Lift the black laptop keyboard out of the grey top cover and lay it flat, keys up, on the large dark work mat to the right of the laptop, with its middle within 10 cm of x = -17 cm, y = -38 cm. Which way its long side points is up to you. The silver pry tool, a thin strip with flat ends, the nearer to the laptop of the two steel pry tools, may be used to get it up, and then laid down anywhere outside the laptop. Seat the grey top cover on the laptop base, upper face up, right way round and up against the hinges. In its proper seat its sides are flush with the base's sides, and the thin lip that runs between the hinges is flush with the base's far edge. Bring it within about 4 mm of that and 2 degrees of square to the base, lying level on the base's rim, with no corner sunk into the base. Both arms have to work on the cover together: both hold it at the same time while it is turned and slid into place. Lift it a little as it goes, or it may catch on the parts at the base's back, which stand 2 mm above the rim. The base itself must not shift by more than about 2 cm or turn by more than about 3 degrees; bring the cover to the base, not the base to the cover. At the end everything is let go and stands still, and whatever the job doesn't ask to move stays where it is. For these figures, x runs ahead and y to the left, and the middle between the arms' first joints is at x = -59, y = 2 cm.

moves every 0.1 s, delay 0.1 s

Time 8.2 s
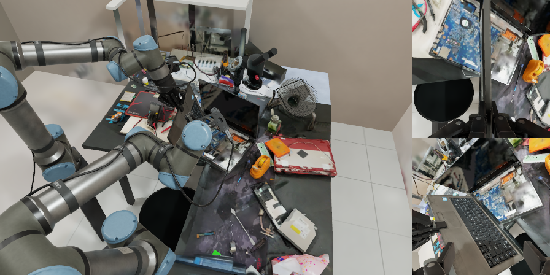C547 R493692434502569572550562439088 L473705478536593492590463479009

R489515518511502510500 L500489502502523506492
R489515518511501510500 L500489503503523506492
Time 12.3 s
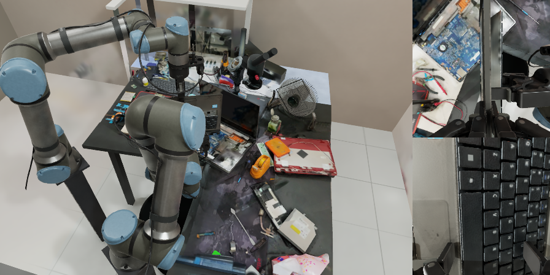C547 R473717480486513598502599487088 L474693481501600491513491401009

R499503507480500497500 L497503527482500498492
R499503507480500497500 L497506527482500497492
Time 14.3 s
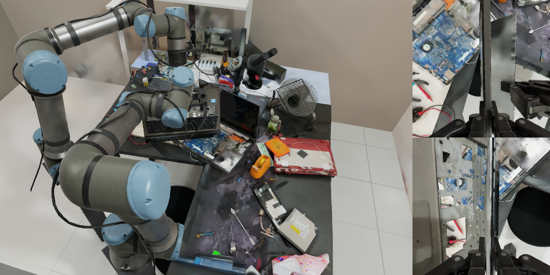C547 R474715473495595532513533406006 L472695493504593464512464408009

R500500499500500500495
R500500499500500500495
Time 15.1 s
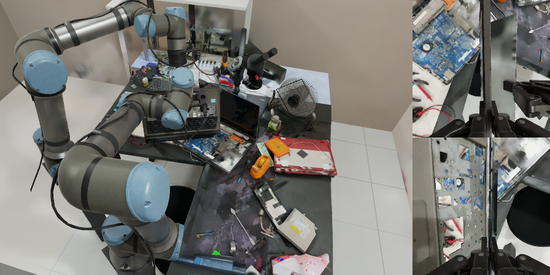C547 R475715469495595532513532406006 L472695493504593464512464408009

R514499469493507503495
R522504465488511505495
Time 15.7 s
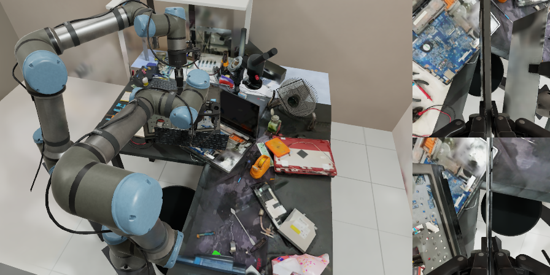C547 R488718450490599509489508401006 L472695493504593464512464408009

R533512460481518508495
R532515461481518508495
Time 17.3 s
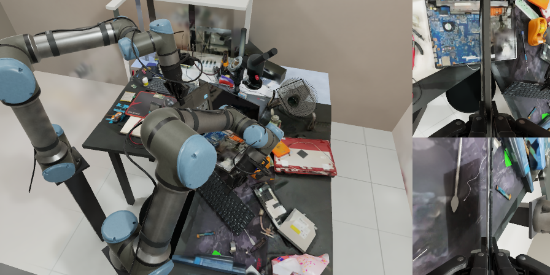C547 R520757409445572459442431456006 L474697479521596485575474440009

R500506500 L501511493496473494492
R503507503501500499514 L502511494497473493492
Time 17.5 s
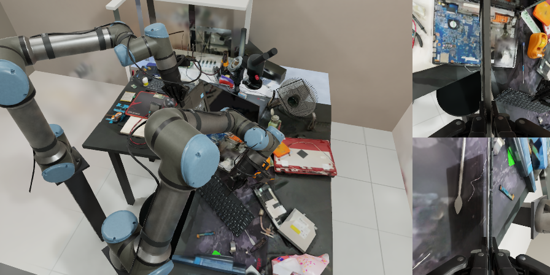C547 R520759409444571458443430457006 L475699477528595487585469458009

R507513505502500498510 L503511494497473493492
R511521508501500498520 L503513495498473492492
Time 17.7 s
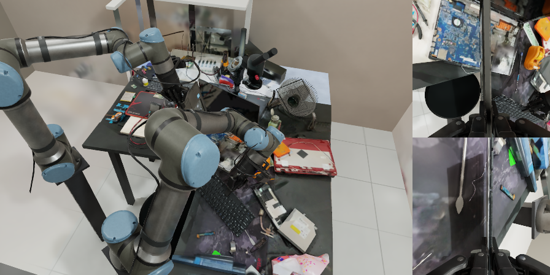C547 R521761410445573459442431457017 L475701476535593492590464474009

R513523509500500499508 L503514495498474491492
R514524510500500499509 L504516496500474490492
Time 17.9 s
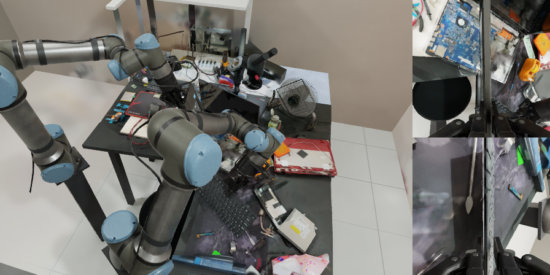C547 R522764411445573460441432456021 L476703476539592495591460486009

R514522510 L504517497500474490492
R511515508 L505519498501474490492
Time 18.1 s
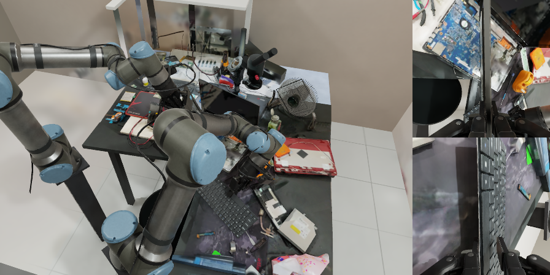C547 R525769414446574460441432456025 L477707475547588504588453504009

R510509507 L505519498501475490492
R513501509 L506521500503476489492
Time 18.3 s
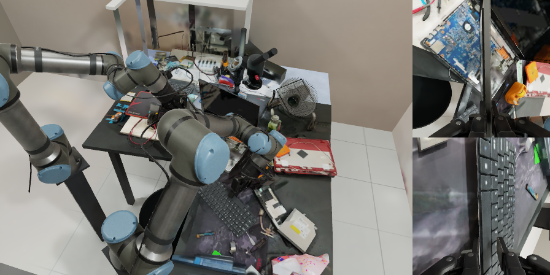C547 R527771415446574460441432456025 L478709475550586511585449515009

R517498512 L507524501504477489492
R514481510501499499500 L509528504506480488492
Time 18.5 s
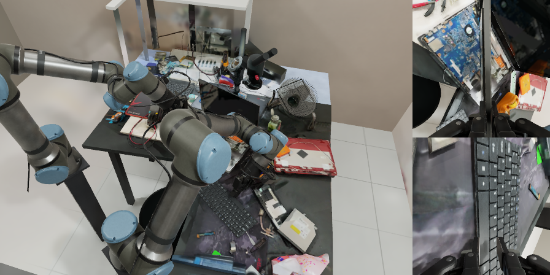C547 R529771416446574460441432456025 L479712475554582520577442526009

R508468506502498499500 L511530505507481487492
R504463504504493498500 L511532507508482486492
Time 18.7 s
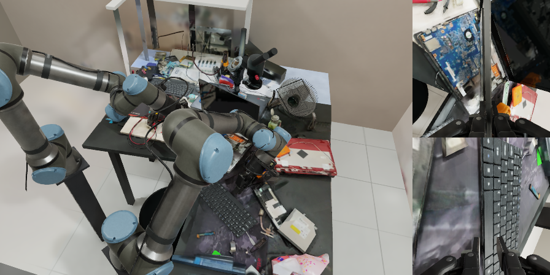C547 R531768418446574460441433456025 L481717476557576531569435533009

R505469506505488497500 L511531506508482487492
R505479506508481494500 L511531506508483487492
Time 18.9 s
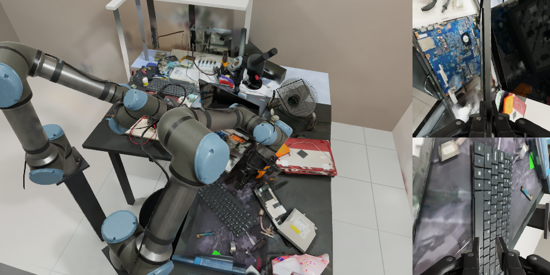C547 R532761419449576459442435451025 L483723477559569541558428537009

R505485507511477493500 L511531506508482487492
R503493505508483495500 L506522504505489492492
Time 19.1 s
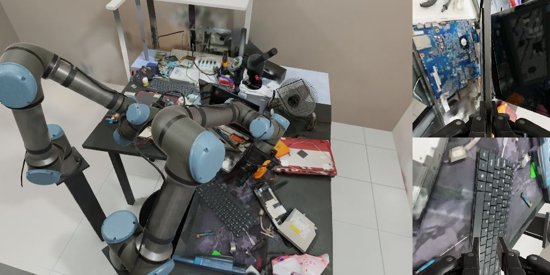C547 R533757420457580458446440441025 L485728479560562551548421539009

R501497502503493498500 L502510501502495497492
hold
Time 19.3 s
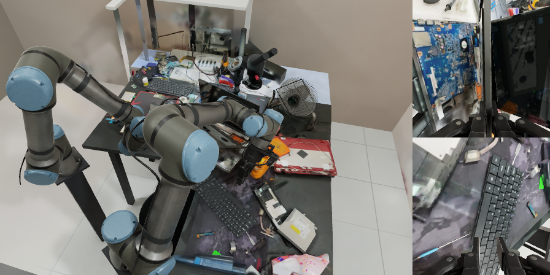C547 R534756421464583458451444433025 L486732479559557557541418540009

hold
hold
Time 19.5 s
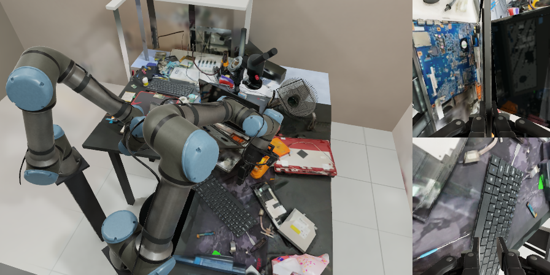C547 R534756421464583457451444433025 L486732479559557557541418540009

hold
R502498503505489497505 L503510501
R504495506510479494505 L505521503
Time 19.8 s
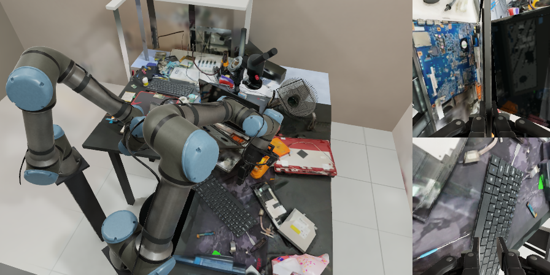C547 R534756421464583458452445432026 L486732479559557557541418540009

R506492509514471492505 L501532499500501500514
R506492509513472492500 L494535494500501500511
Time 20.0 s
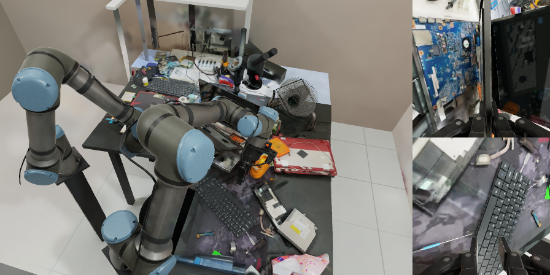C547 R535755422477589460463454419031 L487737480559557557541418540009

R506493509513472492500 L488538490500500500521
R505492508513471492500 L488538489500500501513
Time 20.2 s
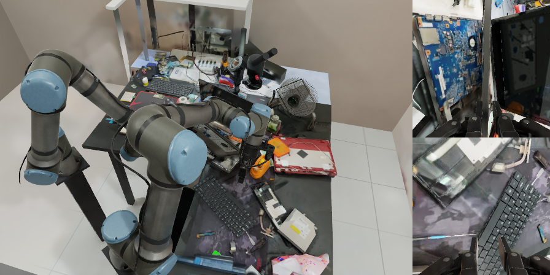C547 R536754424485592463473460412031 L486742478559557557541418540019

R505492508513471492500 L489538491500500501514
R505492509513472492500 L490539491500500501506
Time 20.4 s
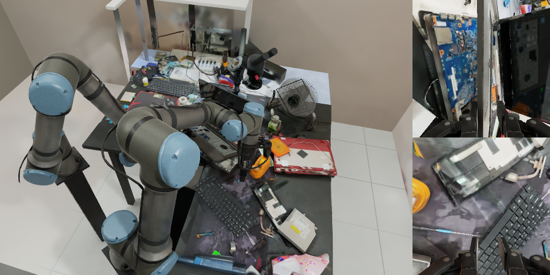C547 R537752425499596471492471405031 L483750476559557557541418539030

R505492509513472491500 L492540493500500500507
R505492509513472491500 L493540494
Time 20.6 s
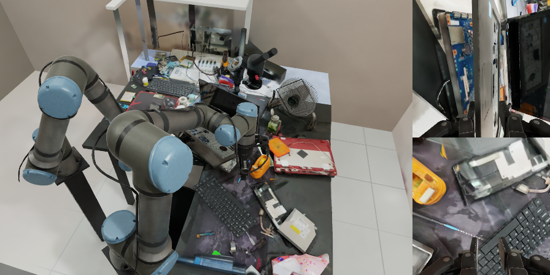C547 R538751427508598480507479402031 L482757475559557557541418540035

R505491509513471491500 L495540497
R505492509513472492500 L497541498
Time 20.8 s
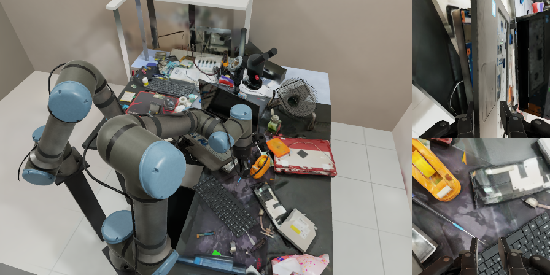C547 R539750429517598490524486404031 L481764474559557557541418539037

R504491509513472492500 L493526494
R504492509513472492500 L490511490
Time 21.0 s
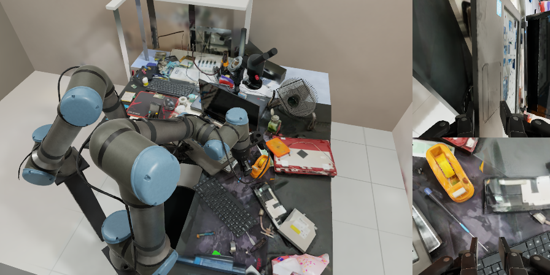C547 R540749430522597502540492409031 L481770474559557557541418539037

R504491509513471492500 L484490488
R504492509513472492500 L483479490
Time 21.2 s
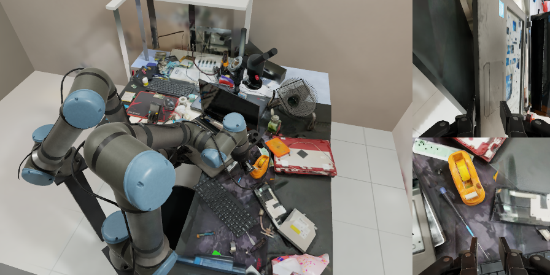C547 R541747432525596511552496415031 L479770472559557557541418539037

R499496510509482495500 L483467498500501501500
R494501512504492498500 L484463506500502502500
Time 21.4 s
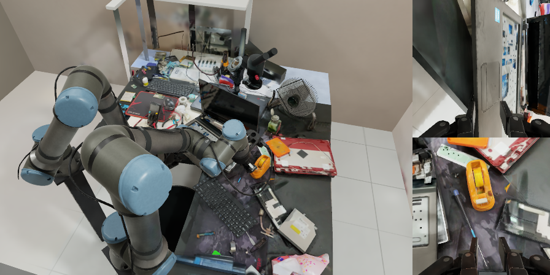C547 R541746433527594523566499425031 L476766470559557557541418539037

R490503513 L488469516502507506500
R489504513 L491479520504512510500
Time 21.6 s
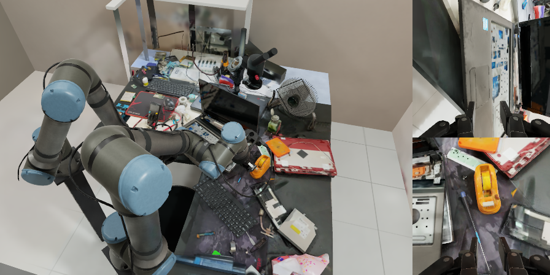C547 R539746436527593526569500427031 L473757472559558556544419538037

R489504513 L494491525506518515500
R489505514 L495496526507520517500
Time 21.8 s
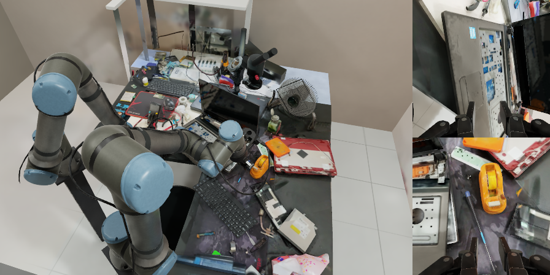C547 R537747439527593526569500427031 L472755477560561552555422530037

R489505514 L496499527507522518500
R489505513 L496500526507522518500
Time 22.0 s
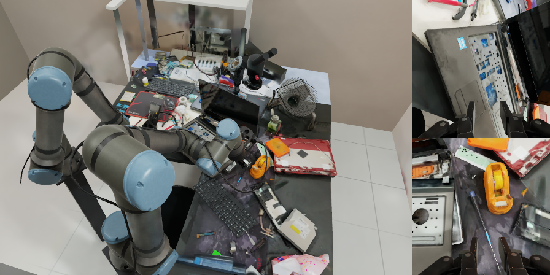C547 R535748441527593526569500427031 L471755482559566546566427518037

R489504513 L496499527507522518500
R490504513 L496500527507522519500
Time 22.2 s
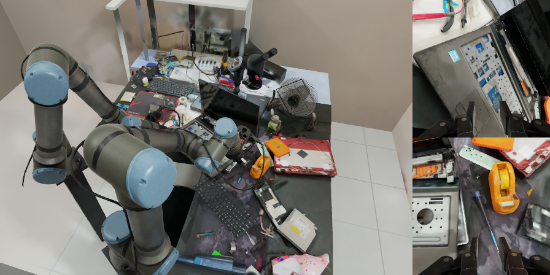C547 R534749443527593526569500427031 L471754485558569542574433508037

R490504514500499500500 L497498527507522518500
R490504513 L496498527507522518500
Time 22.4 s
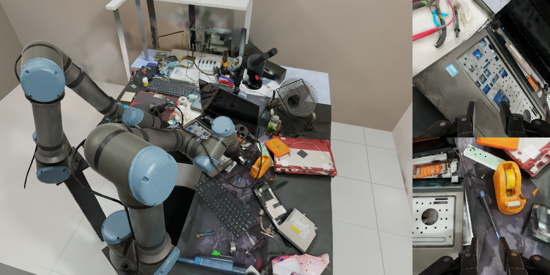C547 R532749446527593526569500427031 L470754492554576536583445491037

R489504513 L496498527507522518500
R489504513 L496499527507522518500
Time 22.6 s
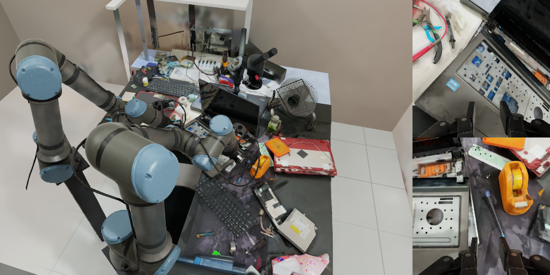C547 R530750448526593526569500428031 L469754495552579534586452480037

R489505514 L497499527506522518500
R489505514 L496499527506522518500
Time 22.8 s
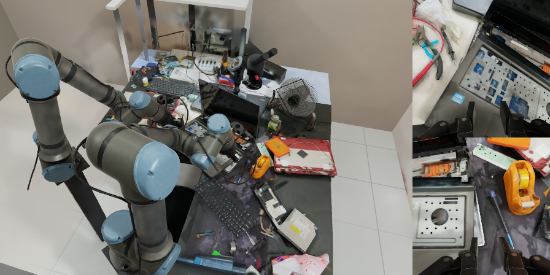C547 R528751451526593526569500428031 L468754501545584529587467463037

R489505513 L496497528507522518500
R489504513500499500500 L496498527507522518500
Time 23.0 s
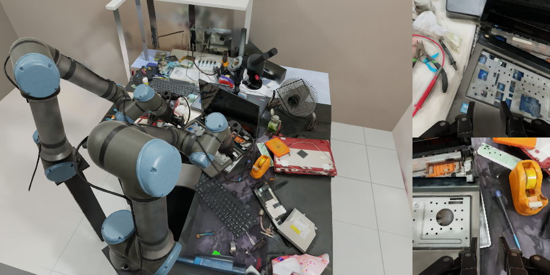C547 R526752453526593526569500428031 L468753505541587527585475453037

R490504513 L496498528507522518500
R490504514 L496499528507522518500
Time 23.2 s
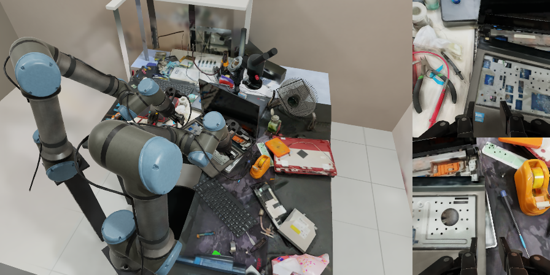C547 R524753456526593526570500428031 L467753511533591526577490437037

R494502509 L497500518505514512500
R497500505 L499501507502506505500
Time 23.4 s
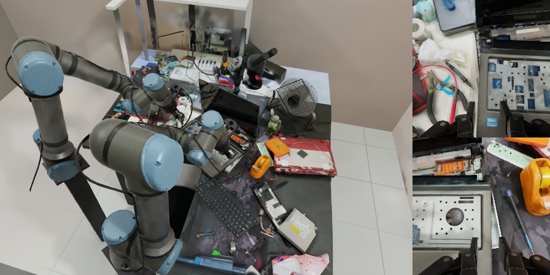C547 R523753457526593526570500428031 L467752515528592526571498430037

L499502500
hold
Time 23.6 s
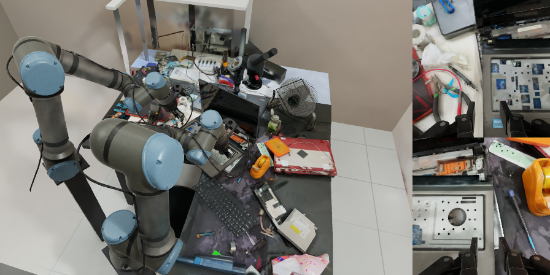C547 R522753458526593526570500428031 L466752516527593526570500428037

L499502500
L500502499
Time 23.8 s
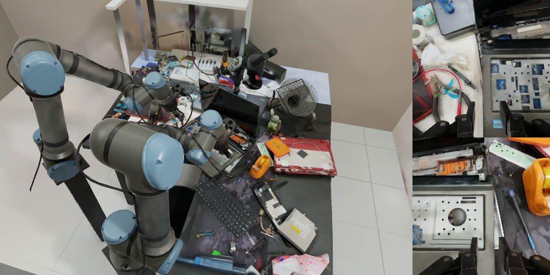C547 R522753458526593526570500428031 L466752516527593526570500428037

hold
hold
hold
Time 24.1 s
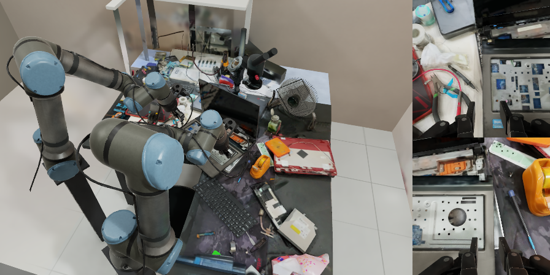C547 R522753458526593526570500428031 L466753516527593526570500428037

hold
R502513499497500502500 L501514501497500503500
R504527497494500505500 L502528501494500506500
R505535496493501506500 L503535502493501507495
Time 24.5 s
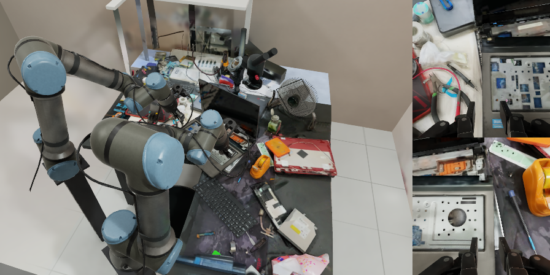C547 R523757458524594523570500428031 L467757516524594523570500428037

R504531497494501506500 L503531502494501506495
R502524498496501503500 L502523502496501503495
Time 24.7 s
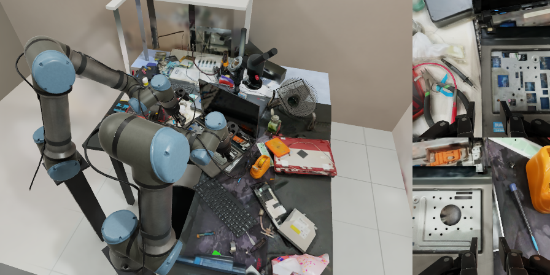C547 R523761457522596520569500428031 L467762516521596520569500428034

R501519499498500502500 L502518501
R500516499 L501514501
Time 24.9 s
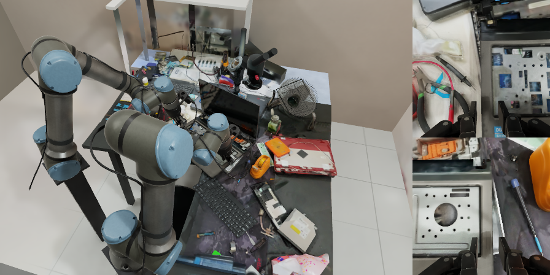C547 R524765457520596518569499428031 L467766516519597517569499427032

R499516498 L500515500
R499511498 L500509500
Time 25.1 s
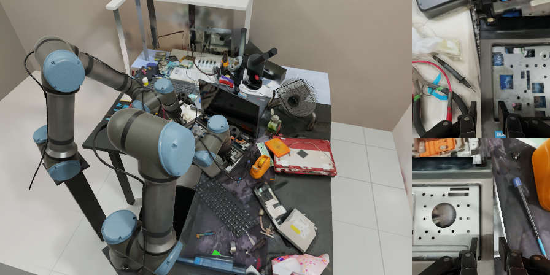C547 R524768457520596518569499428031 L467769516519597517569499427032

R499506498 L500504500
R500502499
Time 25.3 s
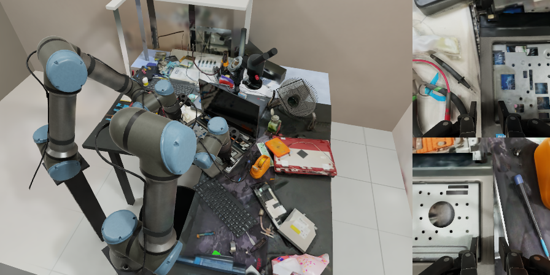C547 R524769457520596518569499428031 L467770516519597517569499427032

R500502499
R500502499
R499501499
